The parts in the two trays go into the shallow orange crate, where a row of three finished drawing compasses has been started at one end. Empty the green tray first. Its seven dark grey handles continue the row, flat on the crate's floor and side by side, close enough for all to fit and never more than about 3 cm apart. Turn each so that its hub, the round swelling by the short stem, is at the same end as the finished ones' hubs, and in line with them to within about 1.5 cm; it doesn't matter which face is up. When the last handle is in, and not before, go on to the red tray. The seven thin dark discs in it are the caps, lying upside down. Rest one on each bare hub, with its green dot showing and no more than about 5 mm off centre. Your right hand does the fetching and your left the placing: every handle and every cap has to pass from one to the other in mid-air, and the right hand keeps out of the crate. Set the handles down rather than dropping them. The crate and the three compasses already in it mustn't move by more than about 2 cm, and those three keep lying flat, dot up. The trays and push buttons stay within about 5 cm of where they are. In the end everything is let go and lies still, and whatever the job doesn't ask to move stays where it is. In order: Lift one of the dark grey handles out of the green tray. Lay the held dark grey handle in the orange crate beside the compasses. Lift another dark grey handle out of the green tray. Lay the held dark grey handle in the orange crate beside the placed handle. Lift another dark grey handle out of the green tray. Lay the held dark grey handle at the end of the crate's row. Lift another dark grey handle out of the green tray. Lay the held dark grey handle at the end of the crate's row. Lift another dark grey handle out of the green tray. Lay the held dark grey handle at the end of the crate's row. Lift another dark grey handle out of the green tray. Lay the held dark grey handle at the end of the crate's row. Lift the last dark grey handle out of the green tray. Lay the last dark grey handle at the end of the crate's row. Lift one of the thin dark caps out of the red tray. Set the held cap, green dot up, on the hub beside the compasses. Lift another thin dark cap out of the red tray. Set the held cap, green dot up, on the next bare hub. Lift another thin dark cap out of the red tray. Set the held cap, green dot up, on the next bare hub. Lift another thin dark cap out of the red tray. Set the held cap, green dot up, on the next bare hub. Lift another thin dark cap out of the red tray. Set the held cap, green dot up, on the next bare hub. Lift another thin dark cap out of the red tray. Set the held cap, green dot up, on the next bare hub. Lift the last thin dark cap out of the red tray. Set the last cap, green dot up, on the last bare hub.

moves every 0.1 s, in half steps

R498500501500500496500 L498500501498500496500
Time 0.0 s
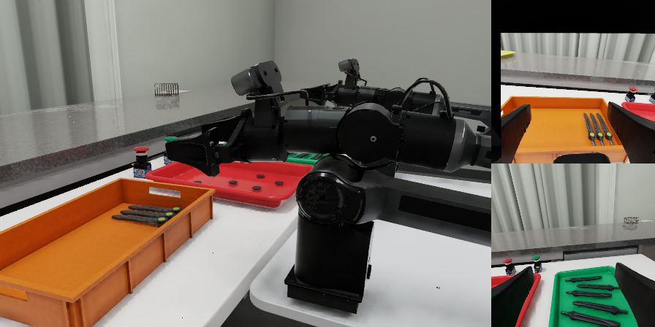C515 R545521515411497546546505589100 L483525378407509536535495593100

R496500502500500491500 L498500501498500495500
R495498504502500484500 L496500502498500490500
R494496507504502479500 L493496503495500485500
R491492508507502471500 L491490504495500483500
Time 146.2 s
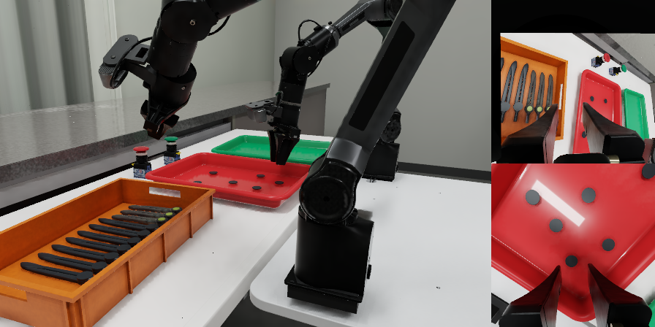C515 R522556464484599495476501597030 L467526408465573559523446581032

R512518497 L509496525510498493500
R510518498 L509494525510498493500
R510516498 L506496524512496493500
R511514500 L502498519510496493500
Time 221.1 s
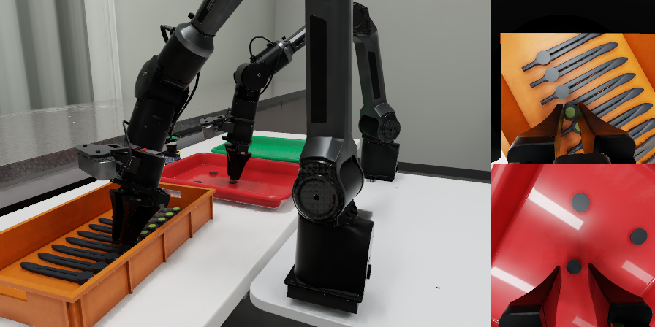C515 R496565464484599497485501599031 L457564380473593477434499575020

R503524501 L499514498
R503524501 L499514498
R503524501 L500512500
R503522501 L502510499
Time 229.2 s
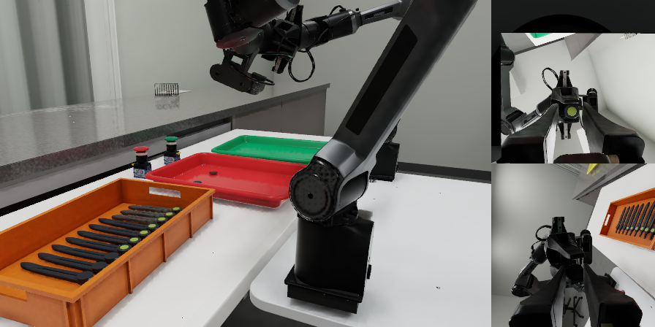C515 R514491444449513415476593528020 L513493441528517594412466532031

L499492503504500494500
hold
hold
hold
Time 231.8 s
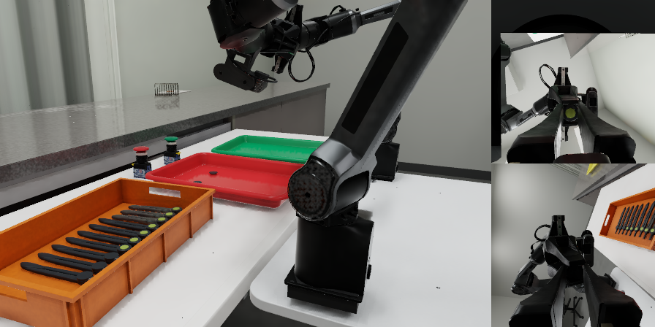C515 R514491444449513415476593528020 L514492444528516595411468532020

L501498497500500500495
L501498497500500500495
L500498500500500500505
L500500500
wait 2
R502500499500500500514
R502500499500500500511
R502500499500500500506
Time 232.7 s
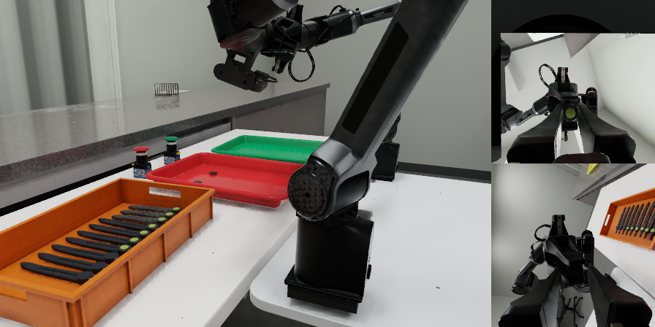C515 R514491444449513415476593528031 L514492444528516595411468532020

hold
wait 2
R501502508504500500500 L495512489495498504500
R500502515508500499500 L489526481491496508500
R496508526514500496500 L481548467480494513500
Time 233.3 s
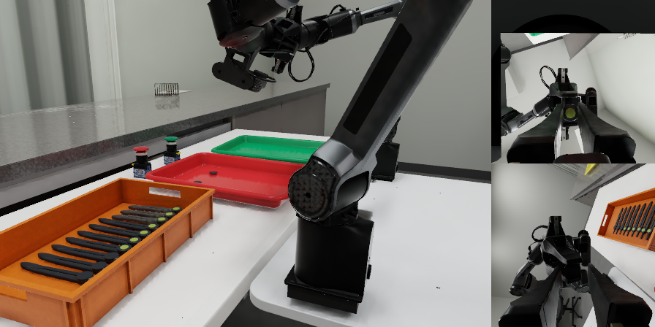C515 R514491445448515416477592531031 L513493443526519595412465531020

R497510532520498496500 L476568456472494515500
R488520533525498493500 L474582450465494515500
R480532533528496490500 L471588449461494515500
R477534528521498489500 L477572462467496510500
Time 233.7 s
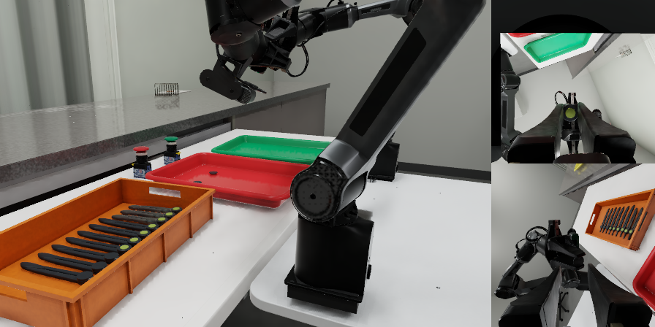C515 R513493450450527418478588542031 L508503435520536591414462534020

R468546527525498487500 L471572463465496511500
R459554527528498485500 L463574461462496512500
R464544522521498489500 L469560470469498509500
R461550521523498488500 L460560469465498511500
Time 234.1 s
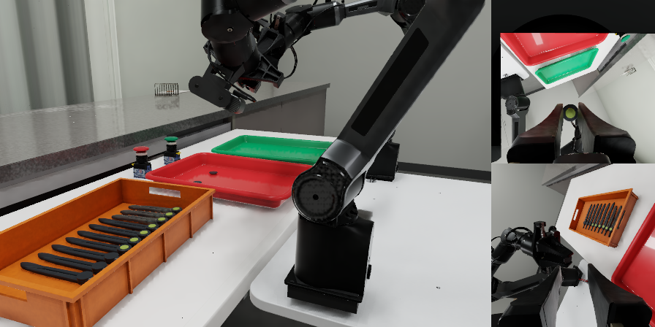C515 R508500453454541421482583553031 L504511430517552584417462540020

R458556518527498488500 L450566465462498512500
R467544514522498490500 L457554471467496510500
R463548516525500491500 L453556464466496513500
R457552517529500492500 L446560456463496514500
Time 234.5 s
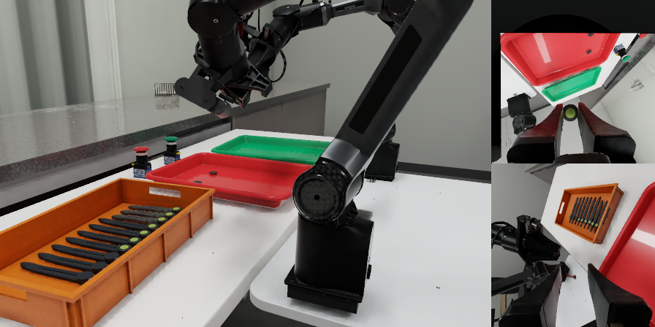C515 R503508455461553425485577562031 L499518425513566574419464547020

R462542517525502493500 L453554462468496512500
R458546518528504494500 L448556455466496513500
R454550520530504493500 L442556447463496516500
R458542518527504497500 L447550453467496514500
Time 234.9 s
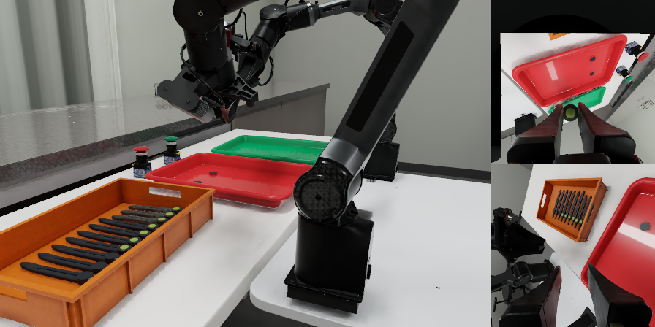C515 R499516455466565432488569572031 L493524419509578562421468552020

R458546518527504497500 L444550446464496518500
R454548520531502497500 L437552440461496520500
R458540518529504501500 L442546447466496517500
R457542521530504500500 L438546442464498518500
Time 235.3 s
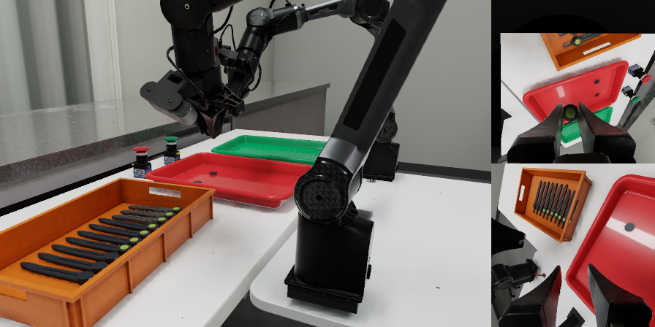C515 R494524456472575441490559580031 L487529412505587549423472557020

R453546523533502501500 L432546436461498521500
R457536521529502502500 L438540442465500520500
R456540524531502502500 L433540438461500521500
R454542525534504503500 L426540432460500524500
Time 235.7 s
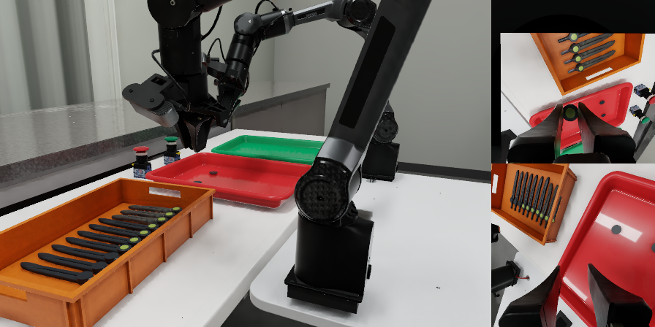C515 R490533457478584451491549587031 L480534404500594534424478562020

R458532525528504505500 L434536439464500522500
R458534525531502506500 L432538434463502525500
R455536526533502505500 L427540427459502527500
R457528526532502508500 L432534436463502525500
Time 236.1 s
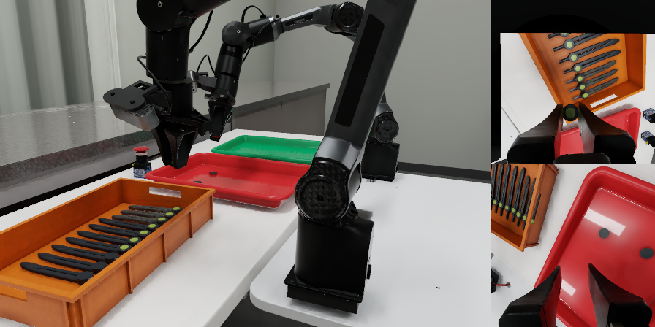C515 R486542458483591462493537593031 L473539396494598517425484564020

R459530527534500507500 L429536433461504526500
R458532529536500506500 L425538428459506527500
R460524528532500508500 L432534436463508525500
R465524529532500508500 L435538437461510526500
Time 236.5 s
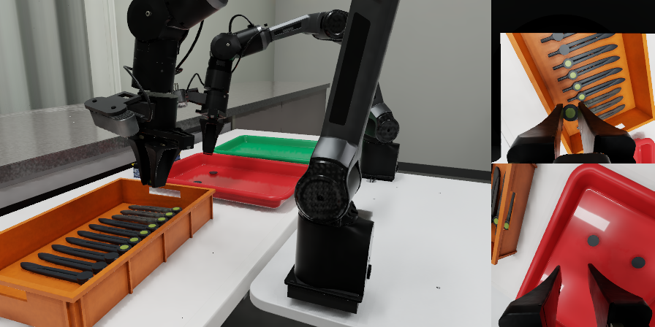C515 R482551459487596475493524597031 L466545389488599501425490565020

R466520528532498508500 L440542439462512523500
R466516528530498509500 L446544441462514523500
R471504528525498511500 L458534453469516520500
R473496527523498512500 L464530463473518518500
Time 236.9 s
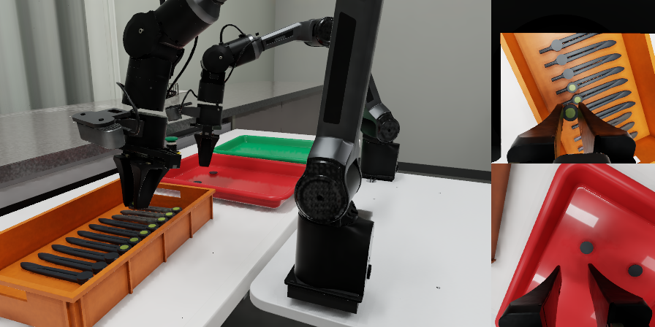C515 R480557460490598485493515599031 L462551382483598488425495566020

R474490526521498513500 L469528470476518515500
R474486526519496513500 L471526473478520514500
R476484526519496513500 L474522476480520513500
R476482526517496514500 L475520478481520513500
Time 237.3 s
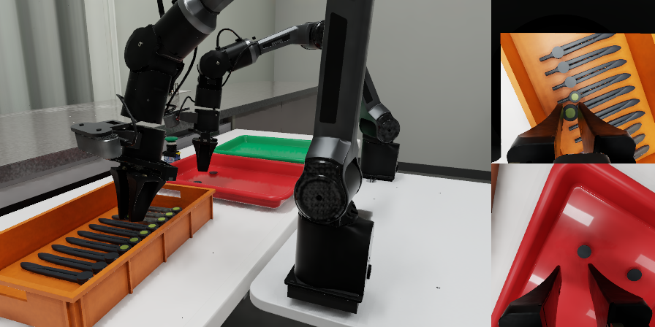C515 R479560460491599489492510599031 L460555380481597482426498567020

R477480523517498514500 L475518478481520513500
R476480526516498512500 L476516480481520513500
R476480526516498512500 L476516480481520513500
R478478525515496513500 L479512483483520512500
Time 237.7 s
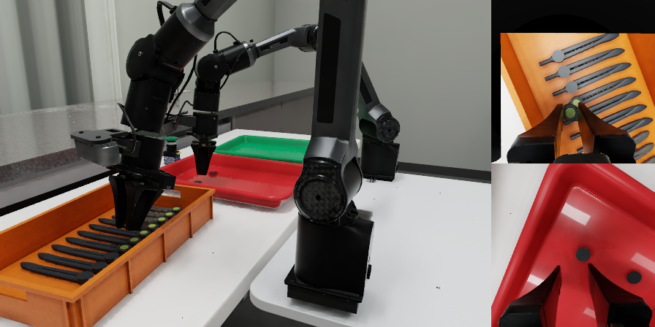C515 R479562461492599492492507599031 L459558379480596478426500567020

R478474525514496516500 L480506485487520510500
R480470524512496517500 L481502487489520509500
R479470522512498517500 L481500487489520509500
R479470522512498517500 L483500486489520509500
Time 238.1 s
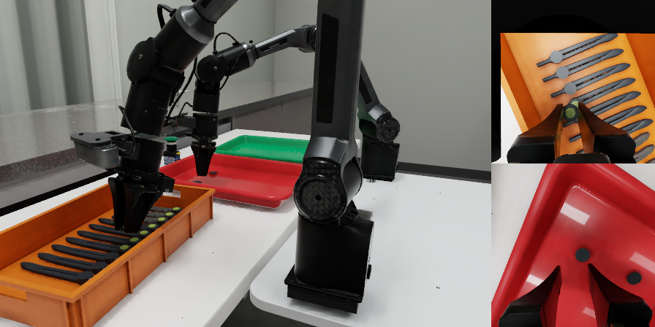C515 R479562461492599494492506600031 L459558379479595478427499568020

R479468522512498517500 L483500486489520509500
R480470520509496516500 L485498487488518507500
R485476515505498511500 L485496491492514506500
R491488510502498505500 L490496493493510505500
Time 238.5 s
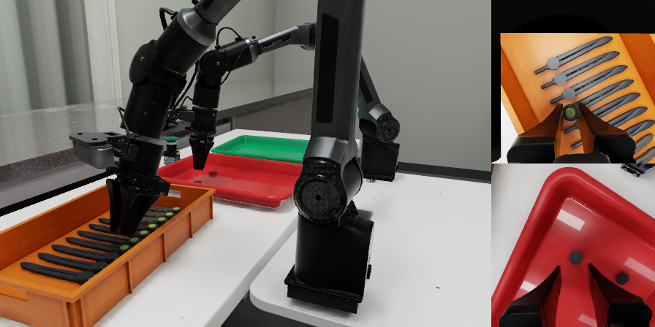C515 R476559463487599497491502600031 L457559378474594477431499572020

R496496506 L496498495495506502500
R498500505 L498498496
R497500503
hold
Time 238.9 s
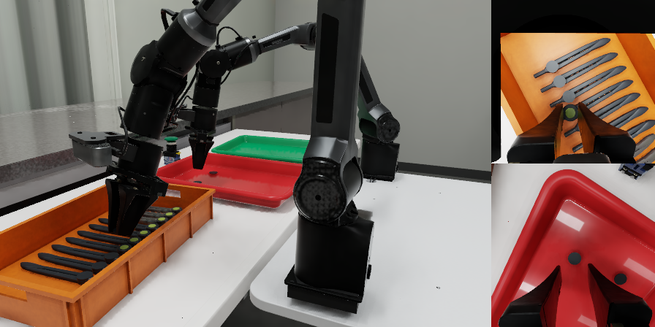C515 R476559463486599497490501600031 L457559377473593476433500574020

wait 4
R500510500 L496506495
R499518498 L492512491
R499528498 L487518486
R501536497 L484522483
R501542497 L486524484
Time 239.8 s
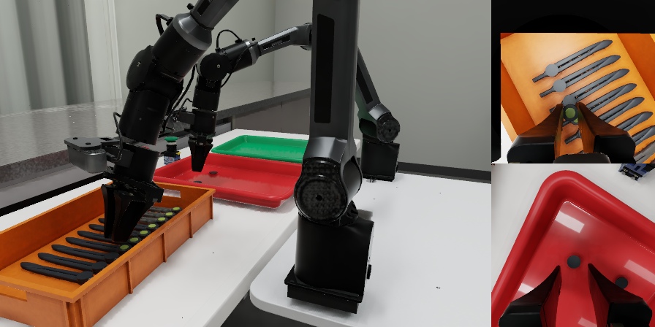C515 R475561463485599497490502600031 L455561376473593475433500575020

R504542498 L489522485
R504532498 L493518490
R504528498 L495516493
R503528497 L496518495
